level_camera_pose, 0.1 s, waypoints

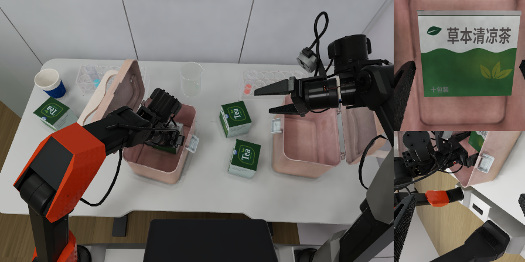R 167 490 322, -84 51 17, 53 84 11, 100. L -81 701 342, 13 89 44, 96 0 -29, 100. Camera 776, 2 89 46, 100 -2 0
R542622330416551517553584511100 L480675336513589544596500471100

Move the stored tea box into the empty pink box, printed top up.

R542622330416552517553584510101 L480680337513589543596500471098
